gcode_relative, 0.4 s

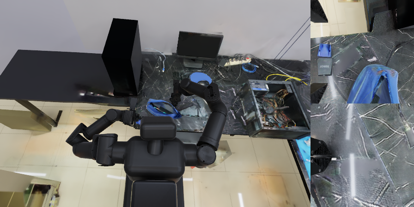R 507 -140 15, 5 1 -100, 1 -100 0, 5. L 343 143 93, 43 -13 -89, -16 -98 7, 108. Camera -174 -4 1212, 50 2 -87, 6 -100 1

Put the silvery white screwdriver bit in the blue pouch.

T1 G91 G1 X-2.4 Y2.0 Z47.6 A-0.6 B-0.1 C4.5 S0.0
T2 G91 G1 X-8.1 Y-18.8 Z-10.4 A2.3 B15.7 C0.7 S108.0
